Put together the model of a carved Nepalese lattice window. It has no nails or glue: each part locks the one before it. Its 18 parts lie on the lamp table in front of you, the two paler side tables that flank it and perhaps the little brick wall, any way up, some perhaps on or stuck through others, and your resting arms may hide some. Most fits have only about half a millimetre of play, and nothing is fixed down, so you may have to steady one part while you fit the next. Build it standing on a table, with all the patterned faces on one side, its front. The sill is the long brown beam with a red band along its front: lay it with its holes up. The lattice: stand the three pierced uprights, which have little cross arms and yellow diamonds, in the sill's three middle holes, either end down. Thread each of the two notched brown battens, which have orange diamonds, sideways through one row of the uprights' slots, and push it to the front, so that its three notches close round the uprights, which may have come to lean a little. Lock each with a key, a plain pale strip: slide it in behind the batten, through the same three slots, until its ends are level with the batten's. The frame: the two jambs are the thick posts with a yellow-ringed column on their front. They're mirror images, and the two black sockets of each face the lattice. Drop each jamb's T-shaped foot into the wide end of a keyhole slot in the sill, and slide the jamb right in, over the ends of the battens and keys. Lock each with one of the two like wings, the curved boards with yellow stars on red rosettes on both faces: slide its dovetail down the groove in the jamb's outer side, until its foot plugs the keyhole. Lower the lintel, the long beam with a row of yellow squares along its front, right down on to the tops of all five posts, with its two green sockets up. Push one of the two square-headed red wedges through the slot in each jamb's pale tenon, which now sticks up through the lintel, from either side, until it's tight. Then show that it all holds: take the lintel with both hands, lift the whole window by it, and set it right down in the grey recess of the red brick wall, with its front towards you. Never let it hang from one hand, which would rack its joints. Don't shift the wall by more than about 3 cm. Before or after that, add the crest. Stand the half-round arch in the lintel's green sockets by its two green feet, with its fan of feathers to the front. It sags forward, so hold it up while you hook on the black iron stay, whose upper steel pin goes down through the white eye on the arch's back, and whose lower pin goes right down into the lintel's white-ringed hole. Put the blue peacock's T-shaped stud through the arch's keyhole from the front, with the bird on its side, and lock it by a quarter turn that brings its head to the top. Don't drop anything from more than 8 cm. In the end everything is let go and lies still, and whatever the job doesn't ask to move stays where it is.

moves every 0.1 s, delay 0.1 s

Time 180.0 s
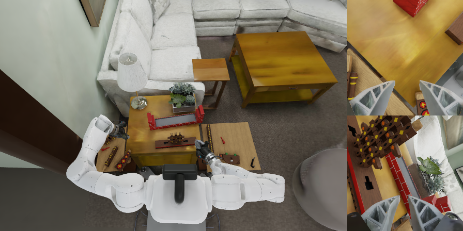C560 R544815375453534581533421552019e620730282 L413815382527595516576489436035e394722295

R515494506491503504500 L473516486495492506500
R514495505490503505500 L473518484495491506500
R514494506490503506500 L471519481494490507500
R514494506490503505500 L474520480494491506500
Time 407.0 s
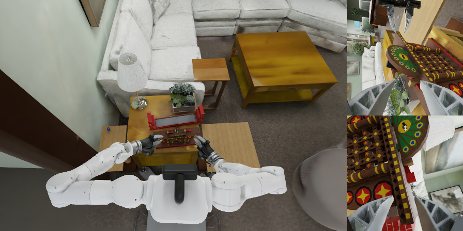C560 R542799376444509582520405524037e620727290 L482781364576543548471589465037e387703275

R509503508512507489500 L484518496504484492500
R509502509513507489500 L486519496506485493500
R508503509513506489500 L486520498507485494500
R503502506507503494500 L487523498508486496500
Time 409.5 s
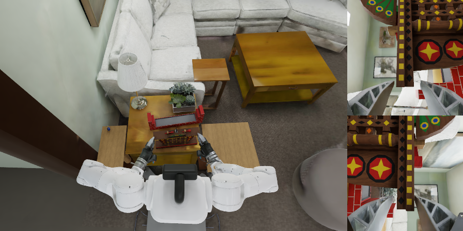C560 R546801383455500589500400500037e615734293 L467800374539500592500600500037e399732298

R496500508 L505498509
R496499508 L505498509e501504498
R497499505 L503499507e500503496
R497499504 L500500504
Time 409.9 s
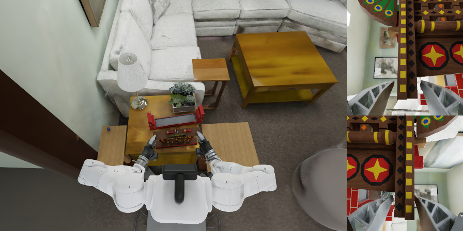C560 R544800386455500589500400500037e614735294 L469799377540500592500600500037e400732299

R498500504 L501500504
R497500504 L502499505
R497500505 L503499506
R497499505 L502499506
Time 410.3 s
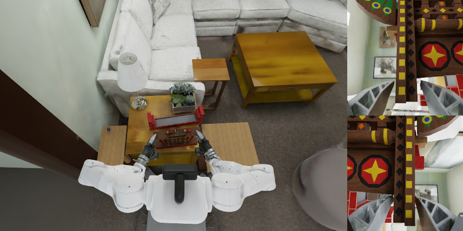C560 R543800387455500589500400500037e614735295 L469800378539500592500600500037e400733299

R499499503500499500463 L501499504500500500463
R500500500500499500463 L500498502500500500463
R501500500500500499478 L500499501500500500477
R500500499500500499479 L500499501500499500479
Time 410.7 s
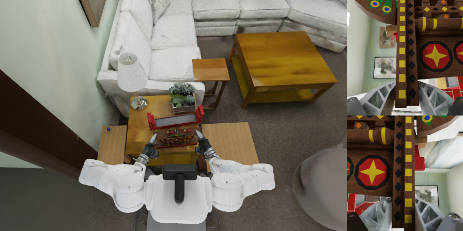C560 R543800388454500589500400500022e613736296 L470800380540500592500600500022e400733300

R500500499500500500479 L500499501500499500479
R501500499500500500479 L500499500500500499479
hold
hold
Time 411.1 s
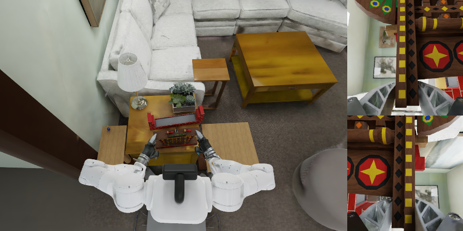C560 R543800389455501589500400500022e613735296 L470800380539500592500600500022e400733300

hold
hold
R500494499 L500494500
R500489499 L500488500
R500483501 L500483502
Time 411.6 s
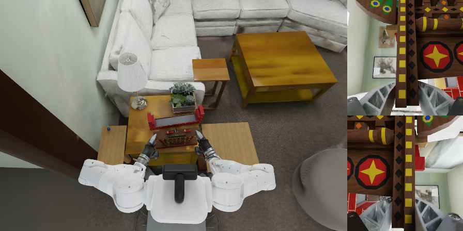C560 R543800388455501589499400501022e614734295 L470799379539501592500600499022e400732299

R501479504 L500478505
R501473513 L501473512
R501469521502499500490 L501468519502499500490
R502468530503498500490 L502468526503498500490
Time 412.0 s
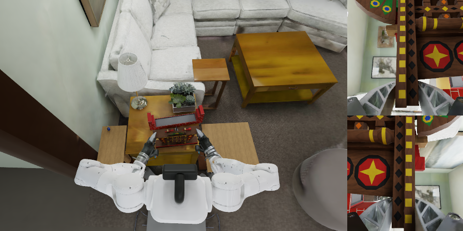C560 R543794390454503589499400503022e616730295 L470793381539502592500600497022e397728298

R502471534503498500490 L502471530503498500490
R502478538503498500490 L502477533503498500490
R502482540503498500490 L502482535503498500490
R501487527 L501487523503498500490
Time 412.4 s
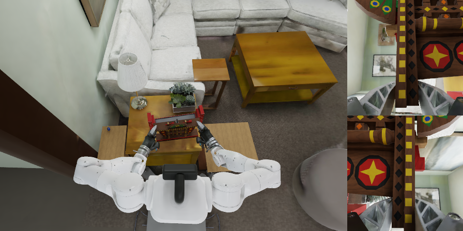C560 R544787402451502587499400502022e617727298 L471786391537502593500600498022e397725300

R501488526 L501488523503498500490e503504503
R501492533501499500490 L501491529e505505505
R499489538 L499488534
R498488537 L498488533
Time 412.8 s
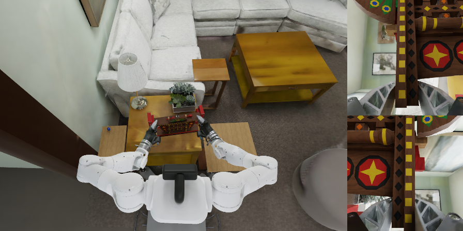C560 R544786413450503586499400502022e614728303 L472785401535502594500600498022e399726303

R497490535 L497489532502499500490
R496491534 L496490532
R496491533 L495490531
R496491530e485510512 L495490529503499500490
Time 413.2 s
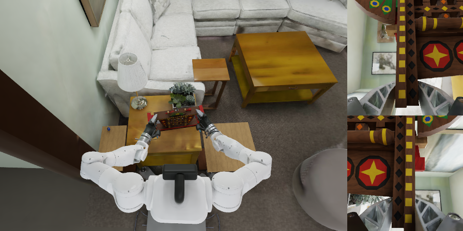C560 R543785425449503586499400503022e610730309 L471784412535502594500600498022e401727307

R497491522e489508508 L497490521
R498494517 L497492517
R498496516 L497494516
R498493517 L497491516
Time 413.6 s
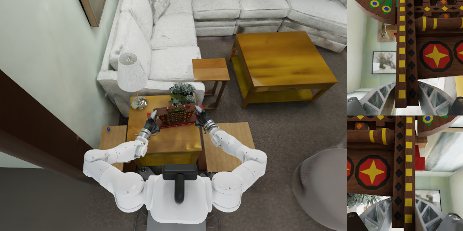C560 R542785432449502586499400502022e606733312 L470784419534502594500600498022e403728310

R498492515 L498490514
R499493512 L498491512
R500493509 L499492509
R500495507 L499493507
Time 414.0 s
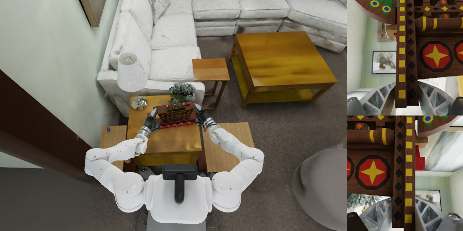C560 R541785436449502586499400502022e603734314 L469784423534501594500600498022e405728311

R500497506 L499496506
R501499505 L499497505
R501499505 L499498505
R500499505 L499497504
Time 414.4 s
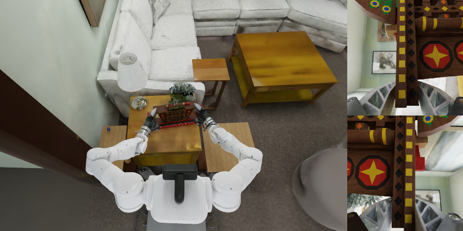C560 R541786437449502586499400502022e602734315 L469785424534501594500600499022e406729312

R500497504 L499495504
R501496503 L500494503
R501495503 L500493503
R501495503 L500493503
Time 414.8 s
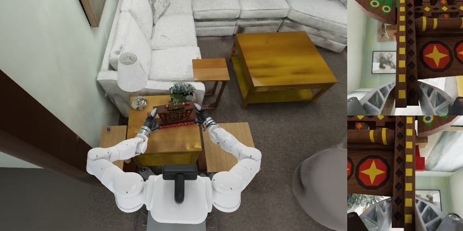C560 R541787437449502586499400502022e601735316 L469786425534501594500600499022e406729312

R501494503 L500493503
R501494502 L500493503
R501494502 L500493502
R501495503 L499493502
R500497504 L499495504
R500499505 L499497505
R501500505 L499498505
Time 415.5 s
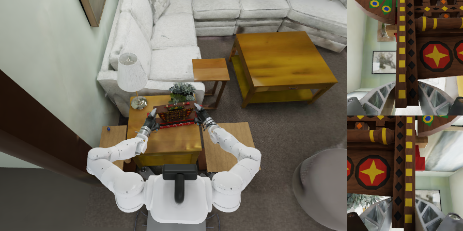C560 R541787438450502586499400501022e601735316 L469786425534501594500600499022e406730313

R501501504 L499499504
R500501503 L499500503
R500502502 L499500502
R501500502 L499499502
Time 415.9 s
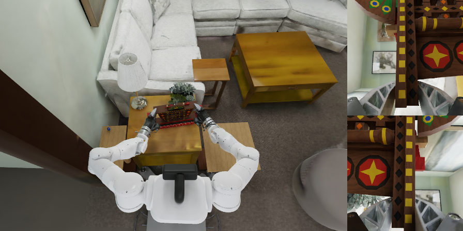C560 R541789438450502586499400501022e599736317 L469788426534501594500600499022e408731313

R501500502 L500499502
R501501502 L500499502
R500502502 L499500502
R500500502 L499499502
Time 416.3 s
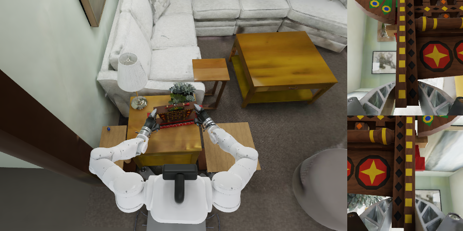C560 R541790438450502586499400501022e598737317 L469790426534501594500600499022e408732314

R500501502 L499499502
R501503502 L499501502
R500505501 L499503501
R500505501 L499503501
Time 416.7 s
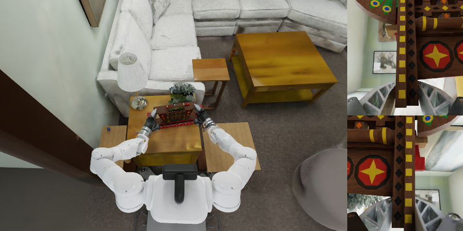C560 R541791439450500586499400500022e597738317 L469790426534500594500600500022e409733314

R500500500 L500500500
R500500500500500500490
hold
hold
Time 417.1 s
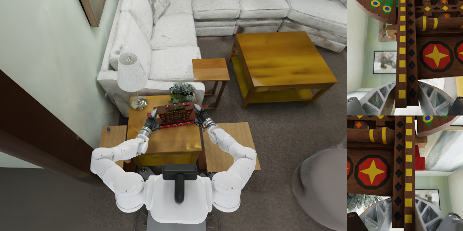C560 R541791439450500586500400500022e597738317 L469790426534499594500600501022e409733314

hold
hold
R500500500500500500516 L500500501500500500516
R500500500500500500516 L500500500500500500516
R500500500500500500513 L500500500500500500513
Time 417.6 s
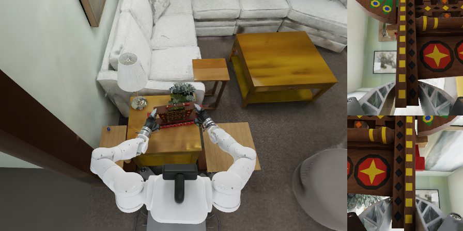C560 R541791439450500586500400500029e596738317 L469790426534499594500600501029e409733314

hold
hold
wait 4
R503501493 L497502490
R508501486 L494502481
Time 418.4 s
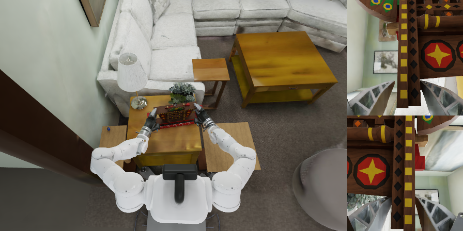C560 R541791439450500586500400499037e597738317 L469789426534499594500600501036e409733313

R516501477 L489502474500499498500
R521502471 L486500471499497495500
R519504475 L488502477498497496500
R519504474 L491499489499496493500
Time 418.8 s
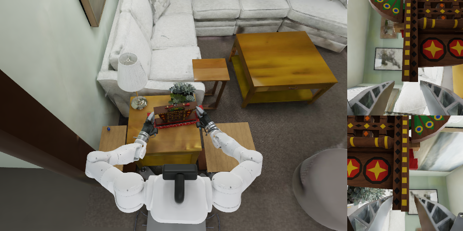C560 R545790430449499586500400499037e604736312 L464789417531498595504600500036e405732309

R520502470 L491495497499493490500
R522504468 L492495498498493490500
R516504481 L490494498498492488500
R507503493 L486492498498490485500
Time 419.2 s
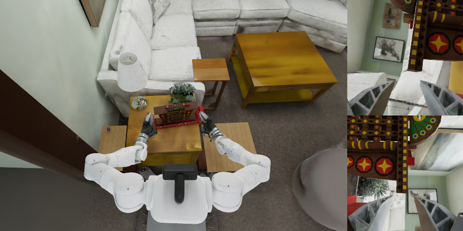C560 R552790419449499586500400499037e610733305 L460788415522497598518598499036e403732306

R502500499 L480494497498489484500
L473496496498489484500
L467498495498489485500
L465499495498490485500e493502484
